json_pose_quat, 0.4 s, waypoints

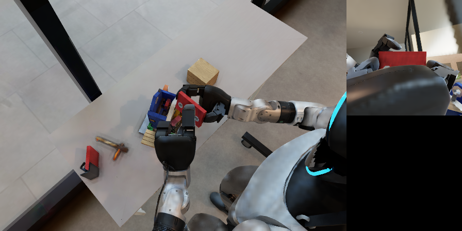R 272 -26 224, 12 78 61, 99 -6 -11, 80, tips -24 37 131, -29 130 125, -51 43 53. L 257 12 228, 43 -83 -34, 11 -33 94, 69, tips 22 37 129, 21 112 127, 47 33 51. Camera 134 191 719, 28 -30 -91, -73 -68 0
{"right": {"position": [0.272, -0.026, 0.224], "rotation": [0.634, -0.355, -0.263, -0.635], "gripper": 0.080, "thumb": [-0.024, 0.037, 0.131], "index": [-0.029, 0.130, 0.125], "middle": [-0.051, 0.043, 0.053]}, "left": {"position": [0.257, 0.012, 0.228], "rotation": [0.553, 0.801, 0.174, 0.150], "gripper": 0.069, "thumb": [0.022, 0.037, 0.129], "index": [0.021, 0.112, 0.127], "middle": [0.047, 0.033, 0.051]}}

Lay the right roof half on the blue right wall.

{"right": {"position": [0.269, -0.024, 0.224], "rotation": [0.637, -0.351, -0.263, -0.633], "gripper": 0.056}, "left": {"position": [0.262, -0.016, 0.219], "rotation": [0.558, 0.799, 0.169, 0.150], "gripper": 0.067, "index": [0.021, 0.111, 0.127]}}
